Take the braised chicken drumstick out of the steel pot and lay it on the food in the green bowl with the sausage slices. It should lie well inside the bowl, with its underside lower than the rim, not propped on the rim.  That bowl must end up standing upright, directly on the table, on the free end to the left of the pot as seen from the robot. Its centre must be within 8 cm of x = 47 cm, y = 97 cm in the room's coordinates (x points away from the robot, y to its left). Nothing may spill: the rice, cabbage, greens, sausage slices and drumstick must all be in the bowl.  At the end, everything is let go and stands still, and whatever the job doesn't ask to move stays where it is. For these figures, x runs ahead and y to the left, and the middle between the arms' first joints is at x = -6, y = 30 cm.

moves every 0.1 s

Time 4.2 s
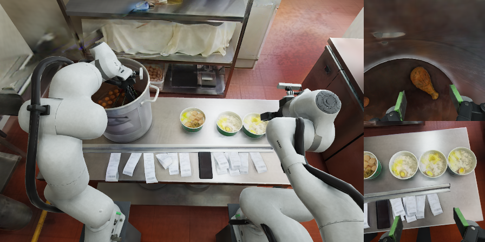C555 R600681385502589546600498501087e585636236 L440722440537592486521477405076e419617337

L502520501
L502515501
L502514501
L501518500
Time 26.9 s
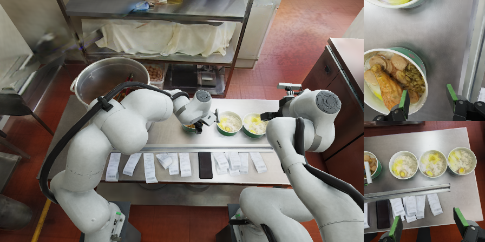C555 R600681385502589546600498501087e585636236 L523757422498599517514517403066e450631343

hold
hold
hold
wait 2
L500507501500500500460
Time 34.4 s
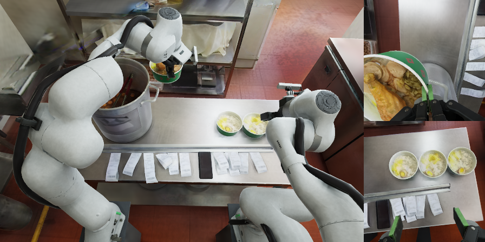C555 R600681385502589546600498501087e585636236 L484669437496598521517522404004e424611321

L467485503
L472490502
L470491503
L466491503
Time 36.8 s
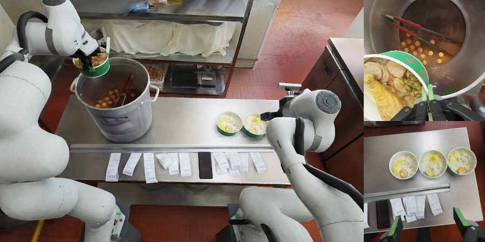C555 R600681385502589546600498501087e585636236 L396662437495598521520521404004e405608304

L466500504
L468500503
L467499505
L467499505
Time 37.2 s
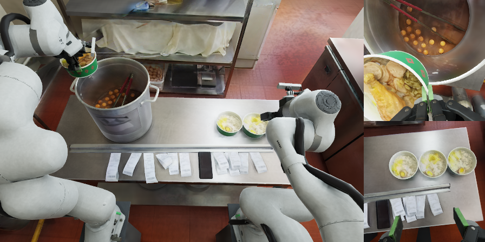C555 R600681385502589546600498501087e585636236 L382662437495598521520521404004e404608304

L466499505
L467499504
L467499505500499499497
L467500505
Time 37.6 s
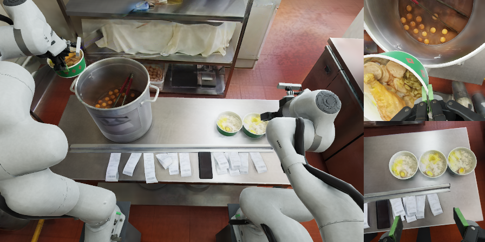C555 R600681385502589546600498501087e585636236 L367662436495598520521521405004e403608307

L466502504
L467504503
L467505503
L468509503
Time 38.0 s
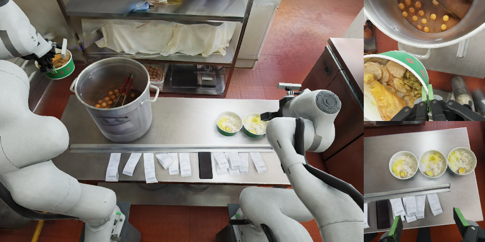C555 R600681385502589546600498501087e585636236 L353665436495598520522520405004e402609311

L469512502
L469514501
L472519499
L475523498501499500497
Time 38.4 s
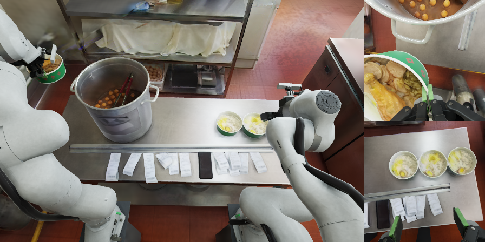C555 R600681385502589546600498501087e585636236 L342670434495598520522520404004e401609315

L478526498
L482527497
L486530496
L489532495
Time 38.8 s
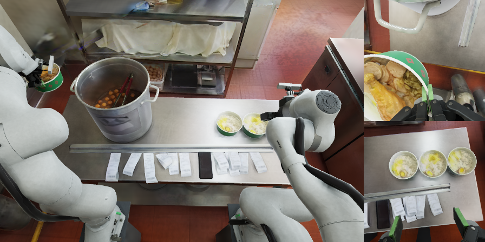C555 R600681385502589546600498501087e585636236 L333684430495598519523520405004e400610316

L491532495
L494533495
L497533495
L499534494
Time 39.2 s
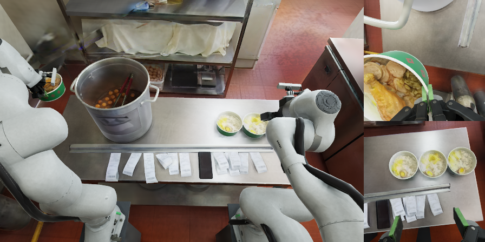C555 R600681385502589546600498501087e585636236 L332698427495598520522520405004e400610316

L500534494
L502533494
L502533494
L501533493
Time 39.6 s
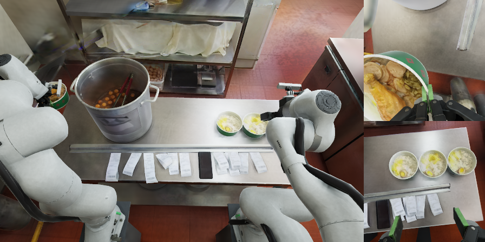C555 R600681385502589546600498501087e585636236 L333712423496598520522520405004e399610317

L501534493
L501534494
L502533494
L502533494
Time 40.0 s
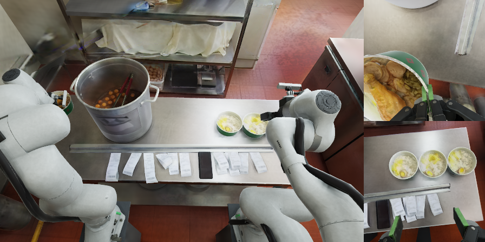C555 R600681385502589546600498501087e585636236 L334726419496598520522520405004e399611321

L501534494
L500535495
L500534495
L501534496
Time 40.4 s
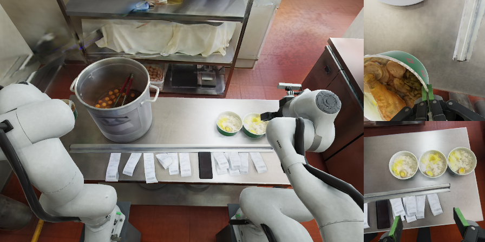C555 R600681385502589546600498501087e585636236 L335740416496598520522520405004e400613328

L500534496
L500535497
L499532498
L499525500
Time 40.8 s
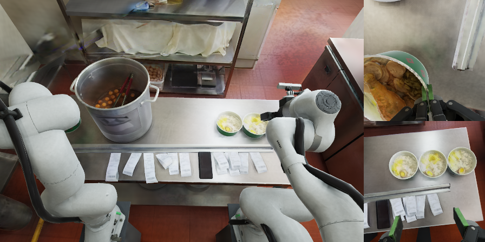C555 R600681385502589546600498501087e585636236 L335754414496598520522520405004e399617336

L498520500
L498516500
L498513500
L498511500
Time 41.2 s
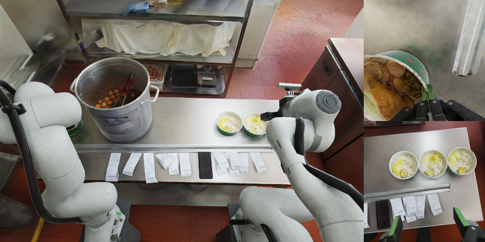C555 R600681385502589546600498501087e585636236 L335760413496598520522520405004e398619341

L498507501
L499506501
L499506501
L498508500
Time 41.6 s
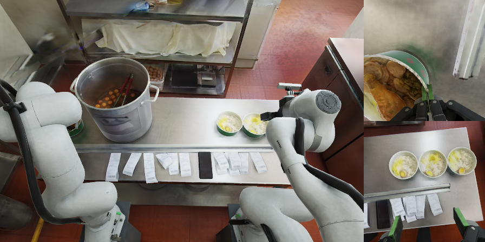C555 R600681385502589546600498501087e585636236 L335763413496598520522521405004e397620342

L497506500
L498505501
L499504502
L499504501
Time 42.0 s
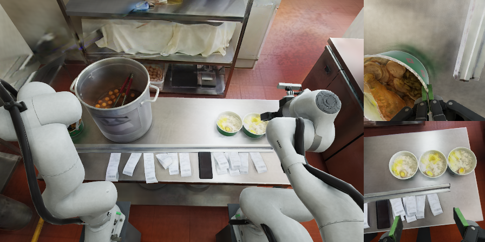C555 R600681385502589546600498501087e585636236 L335764413496598520522521405004e397621343

L498503500
L499502500
L499502500
L499502500
L499502500
L499502500
L499502499
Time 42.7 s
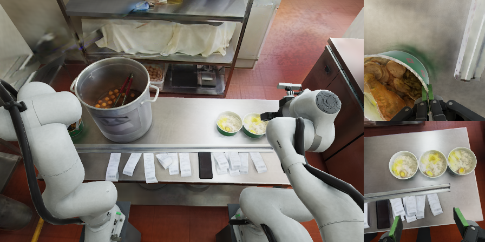C555 R600681385502589546600498501087e585636236 L335764414495598521522521405004e396621343

L499502499
L499502499
L500502499
L500502499
L500502499
L500500497499500500540
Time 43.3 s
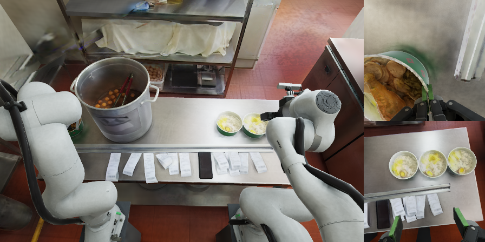C555 R600681385502589546600498501087e585636236 L335765414495598521522521405005e396621343

L500498496499500500540
L501489492499500500540
L503479490500500500540
L506464486500500499540
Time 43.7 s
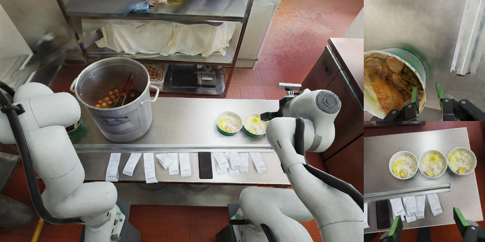C555 R600681385502589546600498501087e585636236 L334761412495598520522521405035e397619340

L507455482499500499540
L507450481499500500540
L507450480499500500534
L506463482499500499524
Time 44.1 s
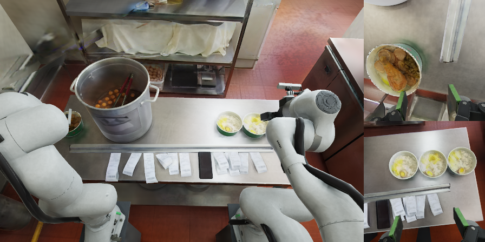C555 R600681385502589546600498501087e585636236 L336740405495598521522521405078e399610318

L505472486499500499515
L504489493500500500505
L503498497
L503502498
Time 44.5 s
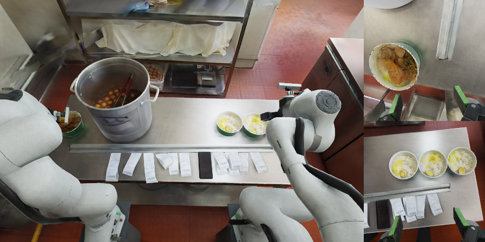C555 R600681385502589546600498501087e585636236 L337735403495598521522521405088e399609309

L502501499
L502500499
L502500499
L502500499
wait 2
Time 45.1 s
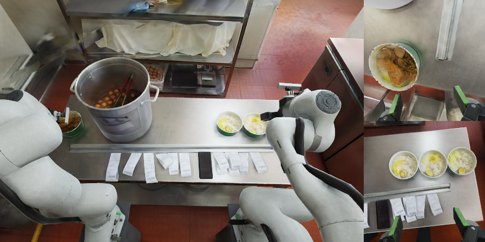C555 R600681385502589546600498501087e585636236 L337735403495598521522521405088e399609309

hold
hold
hold
hold
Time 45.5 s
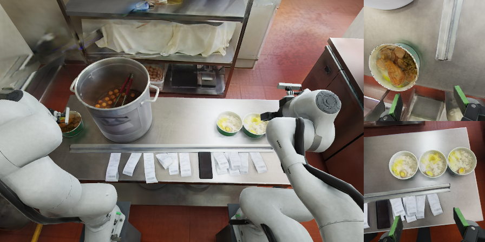C555 R600681385502589546600498501087e585636236 L337735403495598521522521405088e399609309

hold
hold
hold
hold
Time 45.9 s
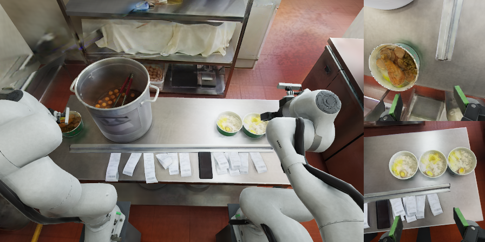C555 R600681385502589546600498501087e585636236 L337735402495598520522521405088e399609309

hold
hold
hold
hold
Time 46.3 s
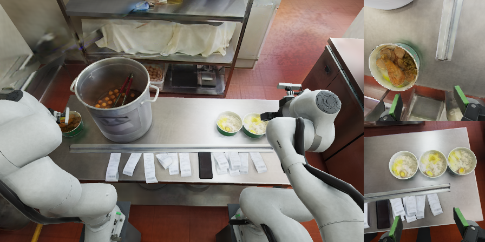C555 R600681385502589546600498501087e585636236 L337735402495598520522521405088e399609309

done
